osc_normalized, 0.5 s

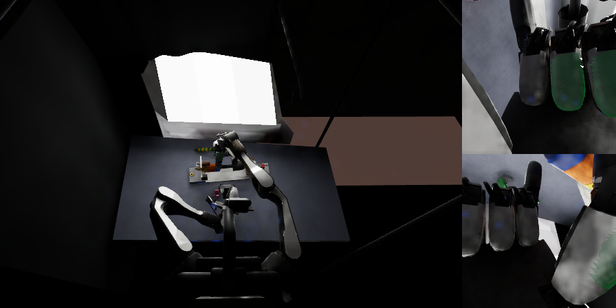R 520 77 113, -53 45 -72, -83 -6 56, 63, tips 27 118 72, 31 31 78, 19 75 5, 35 73 -7, 50 72 -24. L 364 83 64, 38 37 -85, 79 -61 8, 48, tips 38 -115 67, 38 -42 71, 19 -76 8, 34 -74 -5, 46 -74 -24. Camera -182 24 1294, 54 -1 -84, 0 -100 1

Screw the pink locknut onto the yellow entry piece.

[0.000, 0.000, 0.000, 0.000, 0.000, 0.000, -0.44, 0.000, 0.000, 0.000, 0.000, 0.000, 0.000, 0.000, 0.000, 0.000, 0.000, 0.000, 0.000, 0.000, 0.000, 0.000, 0.061, -0.022, -0.091, 0.137, 0.025, -0.014, -0.14, 0.000, 0.000, 0.000, 0.000, 0.000, 0.000, 0.000, 0.000, 0.000, 0.000, 0.000, 0.000, 0.000, 0.000, 0.000]
